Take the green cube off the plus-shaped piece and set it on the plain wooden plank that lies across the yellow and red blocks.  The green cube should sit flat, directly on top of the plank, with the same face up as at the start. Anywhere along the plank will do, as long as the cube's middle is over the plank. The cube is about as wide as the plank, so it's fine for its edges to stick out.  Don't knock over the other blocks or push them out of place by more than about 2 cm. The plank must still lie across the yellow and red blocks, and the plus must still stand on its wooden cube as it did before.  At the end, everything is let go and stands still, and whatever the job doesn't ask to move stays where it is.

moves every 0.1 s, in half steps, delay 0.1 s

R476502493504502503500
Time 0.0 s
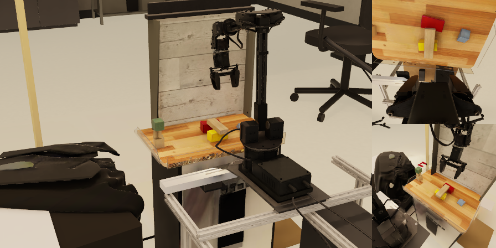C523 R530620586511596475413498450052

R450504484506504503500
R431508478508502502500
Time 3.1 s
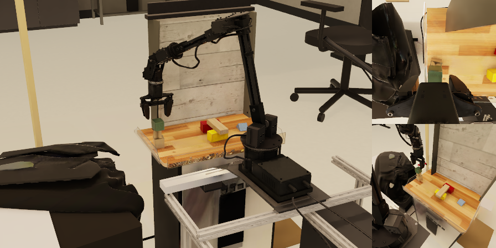C523 R479637572499600501409499459052

R501504497
hold
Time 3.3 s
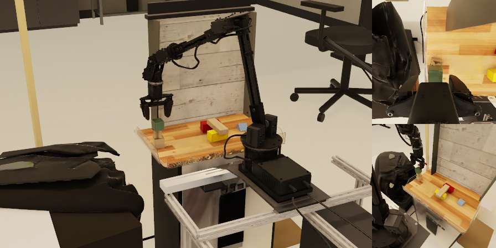C523 R479637572500600500409500459052

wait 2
R503512501
R504520503
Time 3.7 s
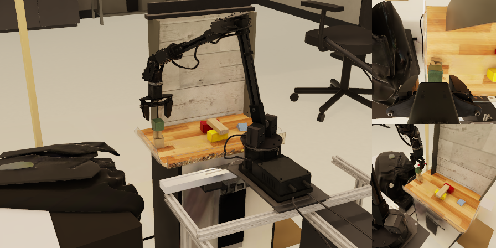C523 R479638571500600500409500459052

R504522503
R505518504
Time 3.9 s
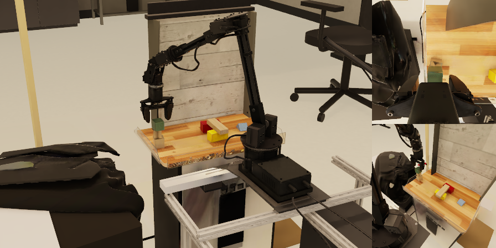C523 R480640571500600500409500459052

R504512503
R502512504500498500491
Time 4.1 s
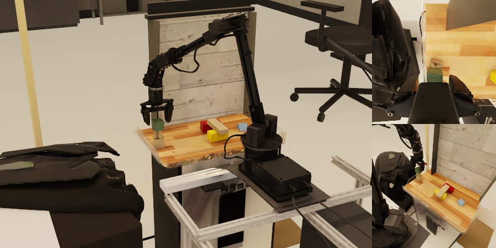C523 R480641571500600500409500459052

R502514504500498500491
R504516503500498500495
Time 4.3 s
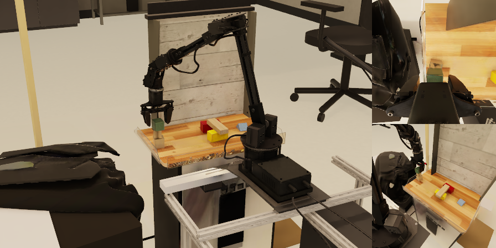C523 R480642571500600500409500459046

R504514503
R502508504500498500472
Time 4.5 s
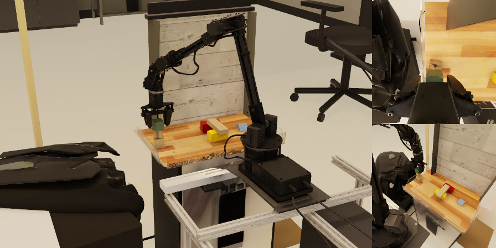C523 R480644571500600500409500459044

R501502502500498500472
R501500502500498500484
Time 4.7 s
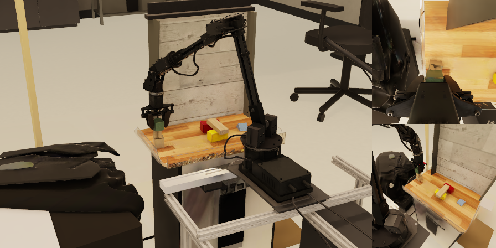C523 R480645571500600500409500459030

R502500504500498500490
R502500504500498500490
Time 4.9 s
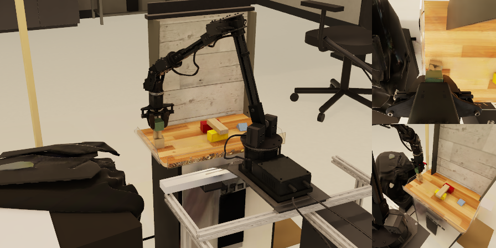C523 R480645571500600500409500459027

R501500502500498500490
hold
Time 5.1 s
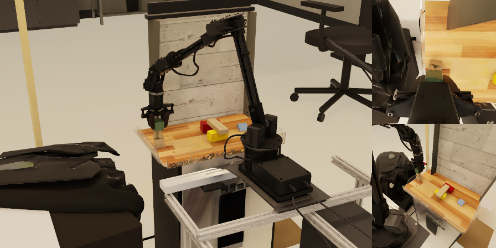C523 R480645571500600500409500458027

hold
hold
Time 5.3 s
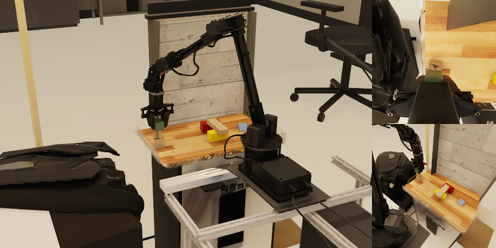C523 R480645571500600500409500458027

hold
R496480500
R490462498
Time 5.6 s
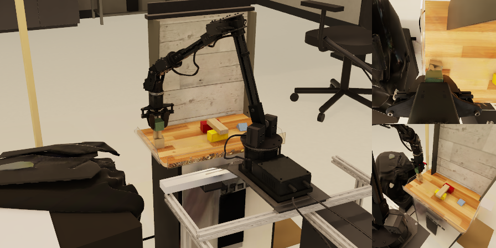C523 R480645571500600500409500458027

R521464509
R546472523
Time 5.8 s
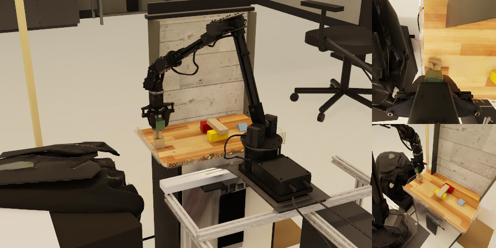C523 R481643571502600499410501457027

R546478523
R553488524
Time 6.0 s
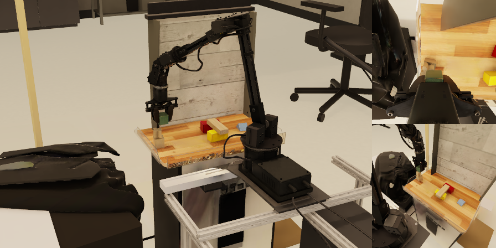C523 R484640574501600500410501457027

R562492526
R569492527
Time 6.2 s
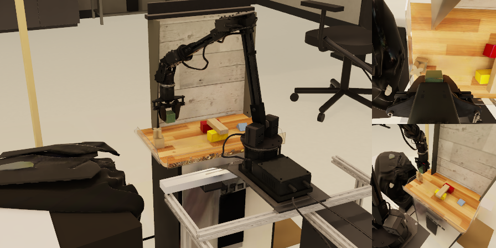C523 R490640575501600499410501456028

R571492530
R569494531
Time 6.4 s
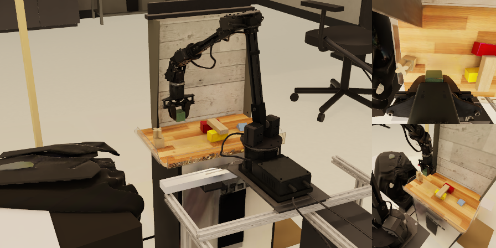C523 R497640578502600499410501456028

R569496531
R571498530
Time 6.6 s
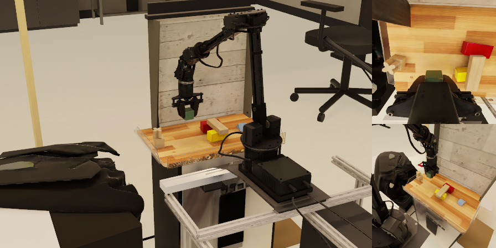C523 R503640581502600499410501456028

R570500528
R564500527
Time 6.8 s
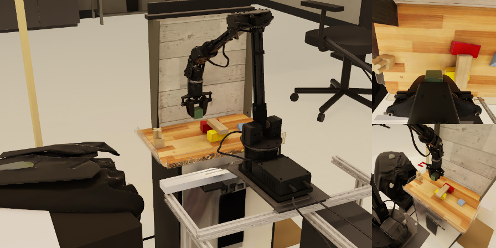C523 R510640583502600499410501456028

R543498518
R533502514
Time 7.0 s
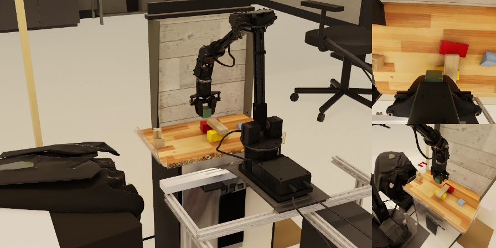C523 R516640586502600499410501457028

R530506513
R530506513
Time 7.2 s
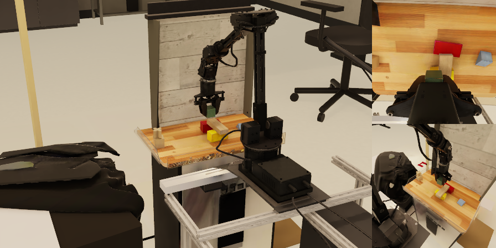C523 R519641587501600500410501457028

R525508509
R520506507
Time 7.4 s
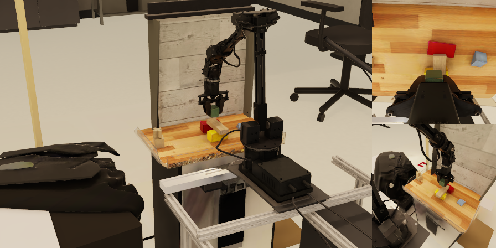C523 R521641588501600501410501457028

R514504504
R508508502
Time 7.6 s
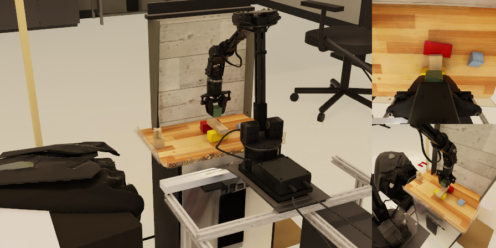C523 R523641589501600501410501457028

R503514501
R499516498
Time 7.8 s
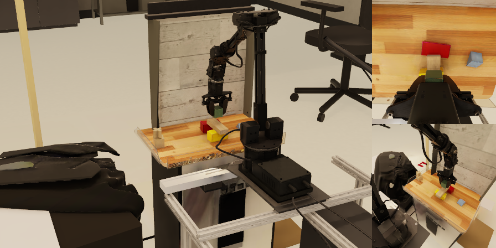C523 R524642589501600501409501458028

R500516500
R500510500
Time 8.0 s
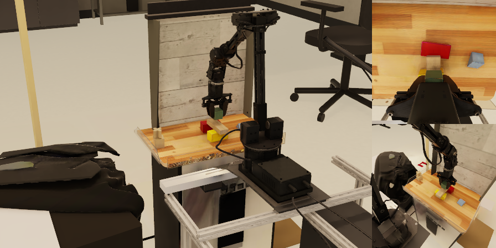C523 R524644589501600501409501458028

R499504498
hold
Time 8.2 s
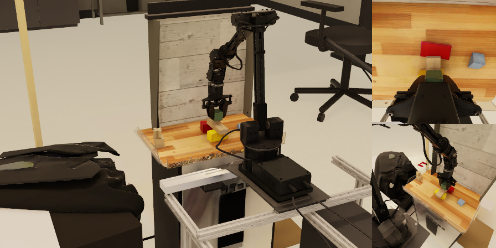C523 R524645589501600501409501458028

hold
R499506498
R499512498
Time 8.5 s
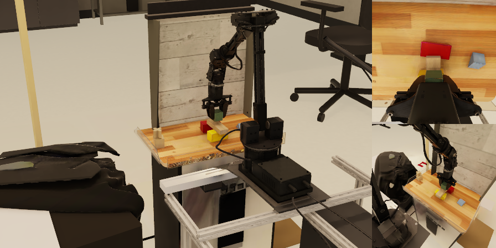C523 R524645589501600501409501458028

R499516498
R499514498
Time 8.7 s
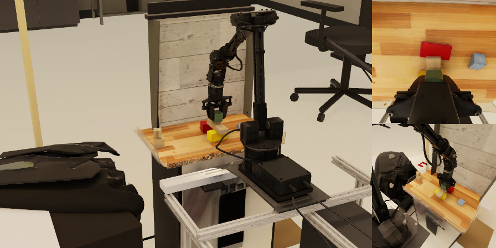C523 R524646589501600501409501458028

R500508500
hold
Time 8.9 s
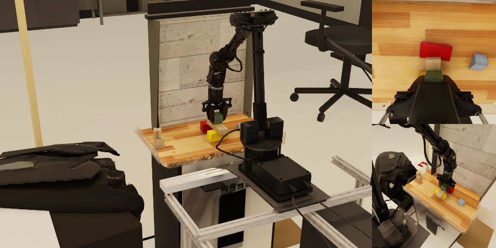C523 R524647589501600501409501458028

hold
hold
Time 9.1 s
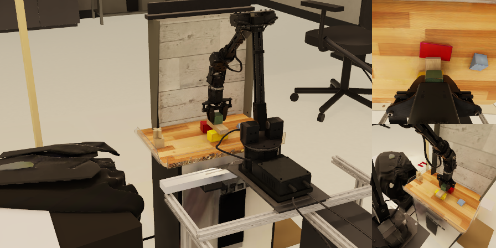C523 R524647589501600501409501458028

hold
R499502498500500500514
R499502498500500500513
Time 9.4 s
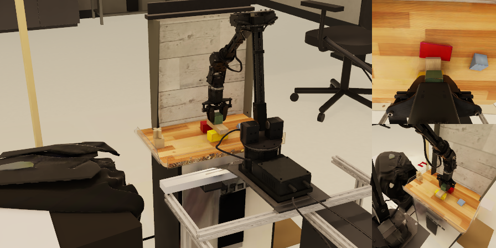C523 R524647589501600501409501458029

R499500498500500500510
hold
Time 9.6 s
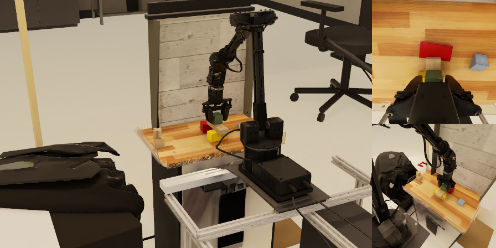C523 R524648589501600501409501458039

hold
hold
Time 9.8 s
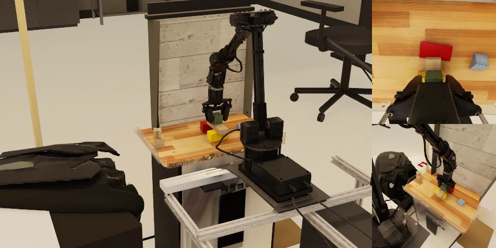C523 R524648589501600501409501458040

hold
R498480505500498500512
R498460508500500500512
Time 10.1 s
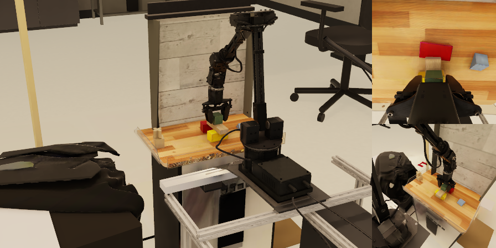C523 R524648589501600501409501458042

R498436505500500500507
R497414511
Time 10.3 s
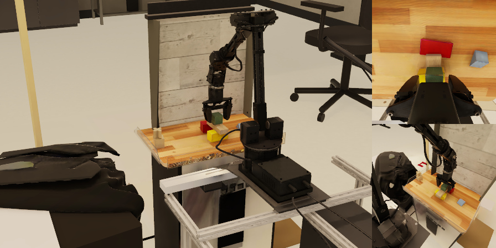C523 R524645588502600498410501457050

R498428508
R499450507
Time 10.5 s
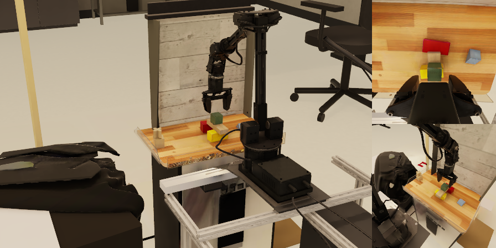C523 R524637589501600499410501457051

R502474504
R500486504
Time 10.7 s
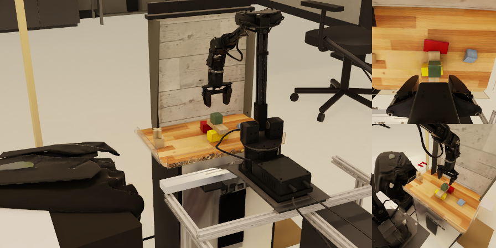C523 R523634589501600499410501457051

R502492504
R502492504
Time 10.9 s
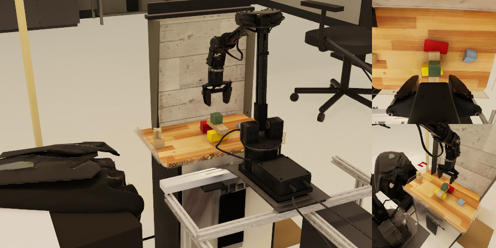C523 R523634589501600500410501457051

R502492504
R501492502
R501496502
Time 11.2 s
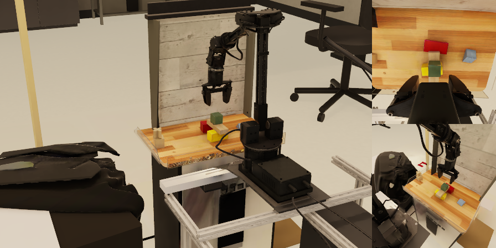C523 R523633589501600500410501457051

R501496502
hold
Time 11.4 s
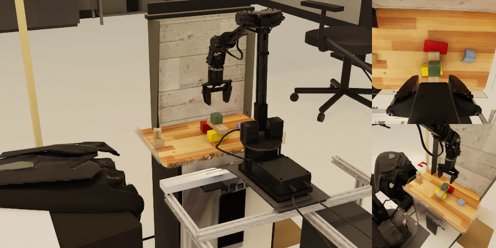C523 R523633589501600500410501457051

hold
hold
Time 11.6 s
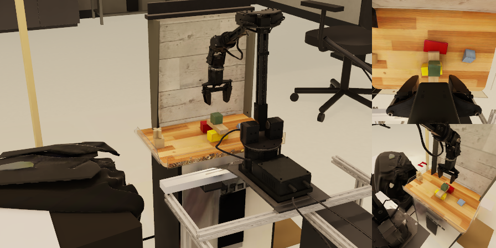C523 R523633589501600500410501457051

hold
hold
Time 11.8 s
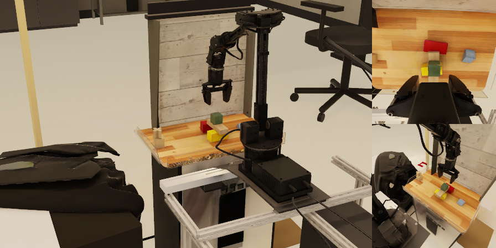C523 R523633589501600500410501457051

hold
hold
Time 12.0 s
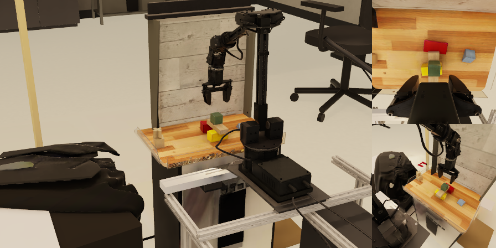C523 R524633589501600500410501457051

hold
hold
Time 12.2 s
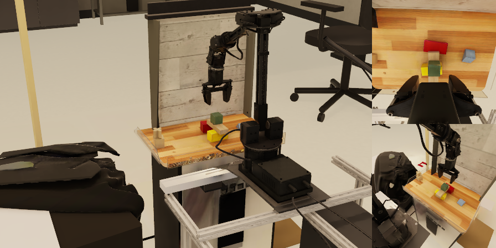C523 R524633589501600500410501457051

hold
hold
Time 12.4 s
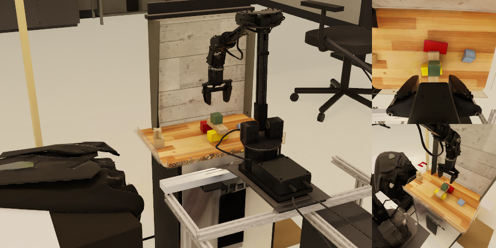C523 R524633589501600500410501457051

hold
hold
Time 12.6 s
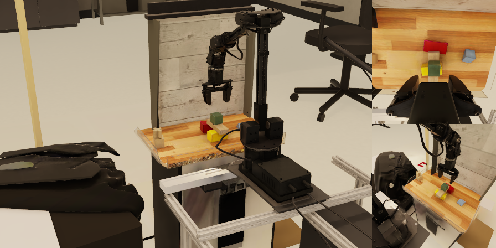C523 R524633589501600500410501457051

done
